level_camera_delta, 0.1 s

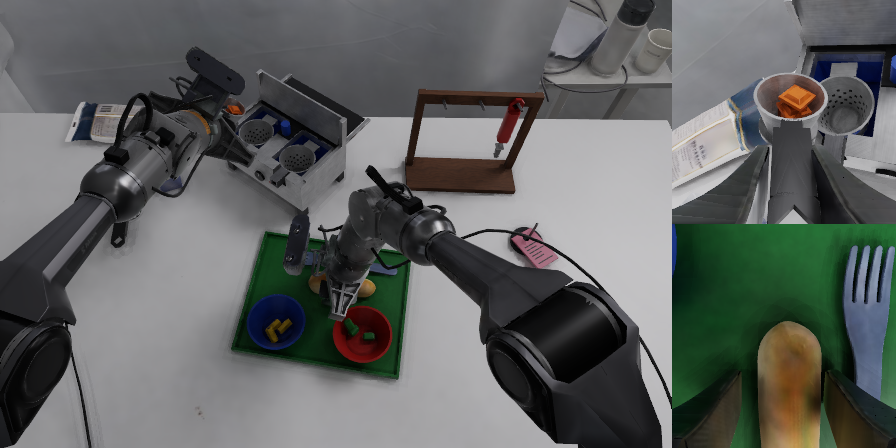R -6 705 340, -26 96 4, 17 1 99, 45. L -178 553 531, 4 65 76, 84 39 -38, 19. Camera 722, 0 84 54, 100 0 0

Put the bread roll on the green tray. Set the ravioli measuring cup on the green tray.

R499497500501500500501 L500500500500500500481
